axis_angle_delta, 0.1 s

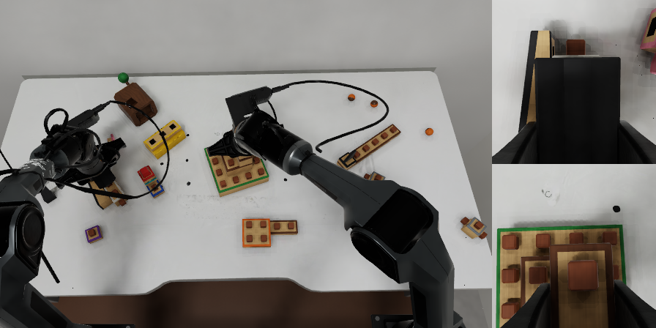R 411 14 128, 47 15 -87, 31 -95 0, 31. L 380 354 60, 19 16 -97, 62 -79 -1, 43. Camera -1 4 850, 44 0 -90, -2 -100 -1

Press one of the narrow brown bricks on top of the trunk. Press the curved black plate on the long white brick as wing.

right position: -1.0 -0.9 -2.8; rotation: -0.64 0.76 -0.15 4.6; gripper: 0.0
left position: -2.0 -0.1 -2.5; rotation: -0.11 0.99 0.08 5.0; gripper: 0.0
